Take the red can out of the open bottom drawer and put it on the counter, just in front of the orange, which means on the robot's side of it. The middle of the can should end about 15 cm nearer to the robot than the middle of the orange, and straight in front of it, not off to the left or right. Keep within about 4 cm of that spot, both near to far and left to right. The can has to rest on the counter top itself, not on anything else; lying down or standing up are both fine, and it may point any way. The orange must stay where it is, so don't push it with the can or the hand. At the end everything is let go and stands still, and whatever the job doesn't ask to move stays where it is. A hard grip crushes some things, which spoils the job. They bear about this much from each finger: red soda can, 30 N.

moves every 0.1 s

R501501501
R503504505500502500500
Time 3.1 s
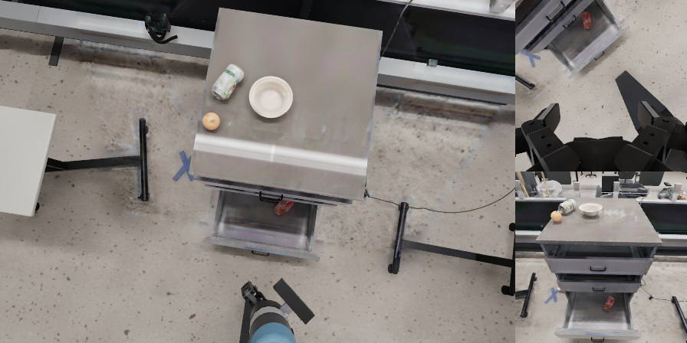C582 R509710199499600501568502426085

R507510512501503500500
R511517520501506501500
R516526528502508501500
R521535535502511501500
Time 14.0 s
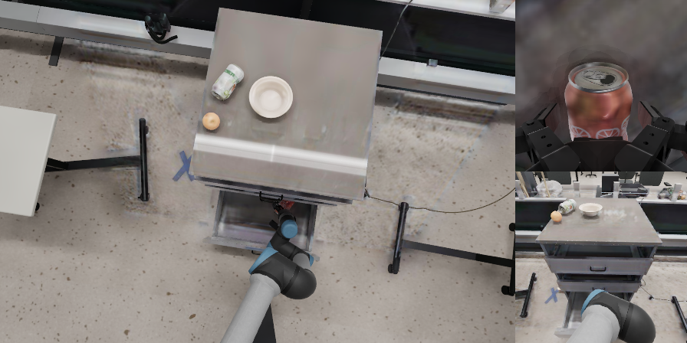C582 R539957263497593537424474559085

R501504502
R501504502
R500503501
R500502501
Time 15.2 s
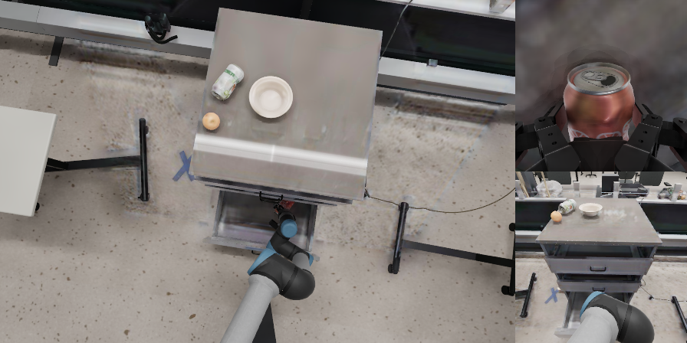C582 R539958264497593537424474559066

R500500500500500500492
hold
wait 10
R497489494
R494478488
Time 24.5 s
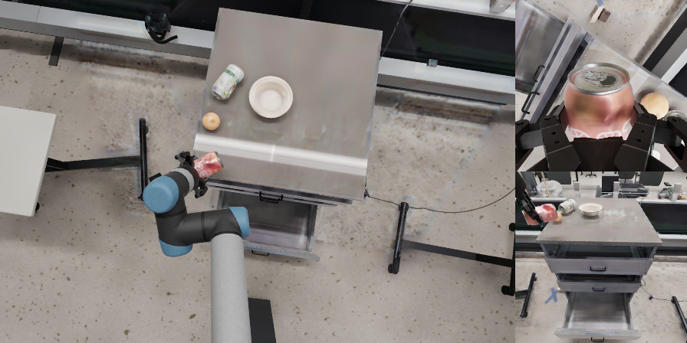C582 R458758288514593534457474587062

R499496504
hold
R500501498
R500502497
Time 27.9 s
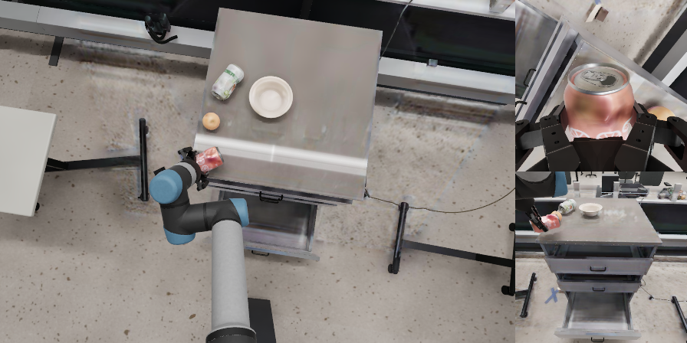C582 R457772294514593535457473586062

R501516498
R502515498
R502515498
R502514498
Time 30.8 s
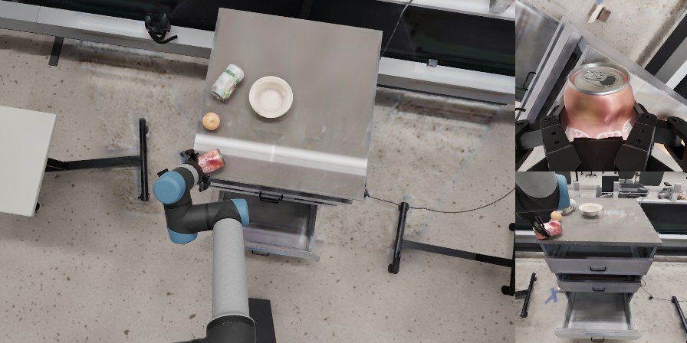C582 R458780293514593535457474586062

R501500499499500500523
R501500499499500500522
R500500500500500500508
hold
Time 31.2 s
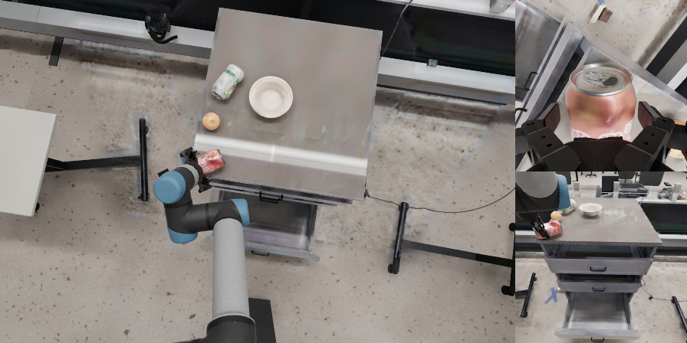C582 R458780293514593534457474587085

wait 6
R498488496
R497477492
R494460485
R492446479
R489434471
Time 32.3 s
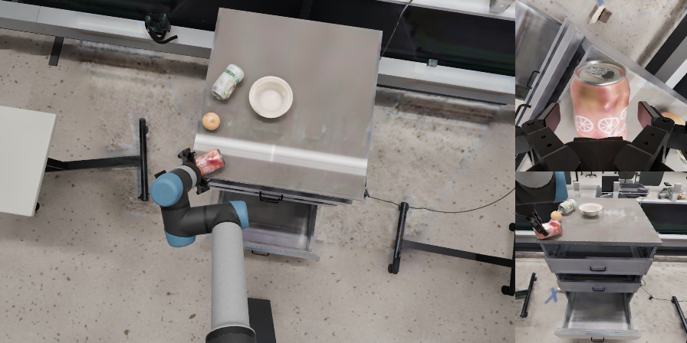C582 R457773291514593534457474587084

R488427464
R487428459
R488432456
R490449466
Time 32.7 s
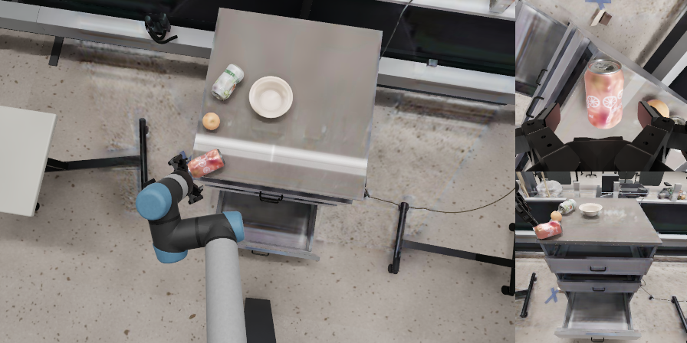C582 R454757282514593534457474587084

R493465476
R495479485
R497488492
R498493495
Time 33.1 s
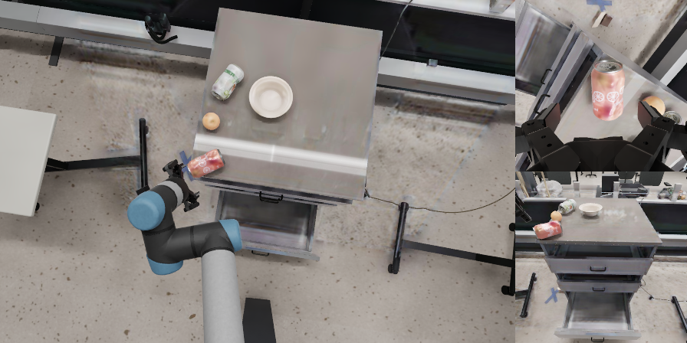C582 R453750278514593534457474587084

R499496497
R499498499
hold
hold
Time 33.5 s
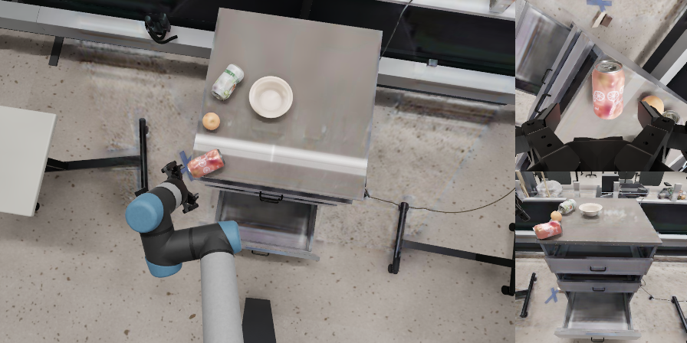C582 R453749277514593534457474586084

hold
R500501501
R500501501
R500501501
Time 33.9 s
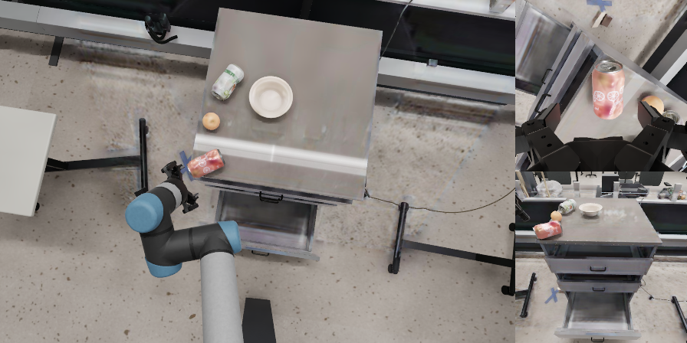C582 R453749277514593534457474586084

R500501501
hold
hold
hold
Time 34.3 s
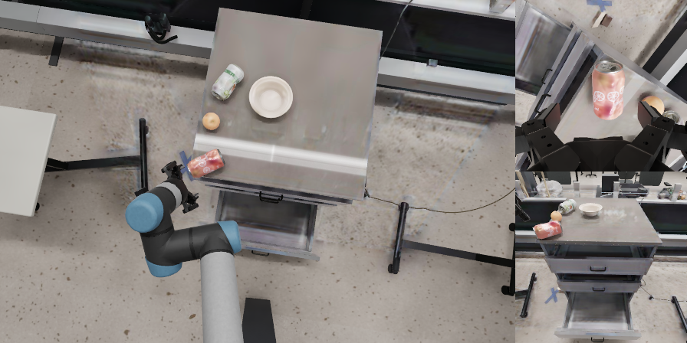C582 R453750277514593534457474586084

hold
hold
hold
hold
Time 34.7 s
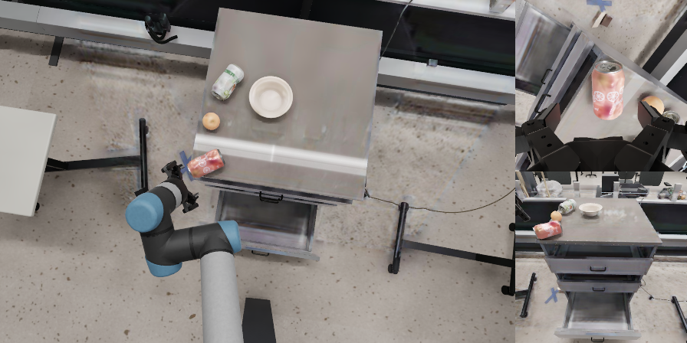C582 R453750277514593534457474586084

done
